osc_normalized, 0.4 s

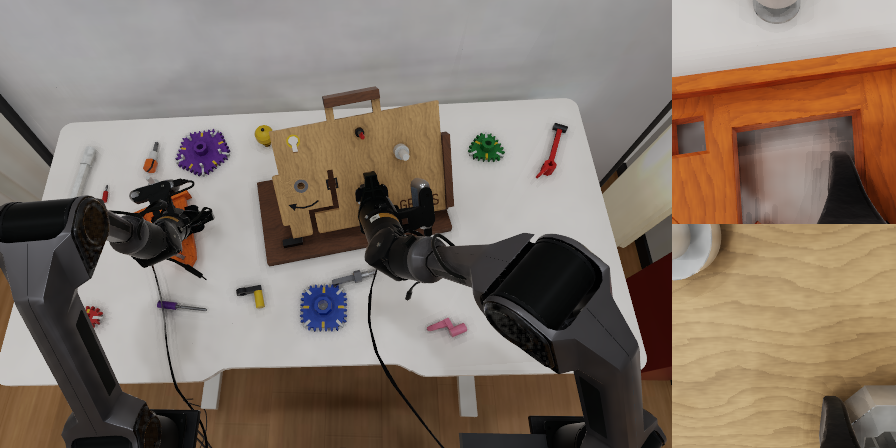R 409 -18 117, 75 16 -64, -63 -13 -77, 34. L 418 370 20, 58 19 -79, 31 -95 0, 38. Camera 14 -10 873, 41 6 -91, 2 -100 -6

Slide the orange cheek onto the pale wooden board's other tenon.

[0.000, 0.000, 0.000, 0.000, 0.000, 0.000, 1.00, 0.000, -0.003, 0.000, -0.006, -0.002, -0.002, 1.00]
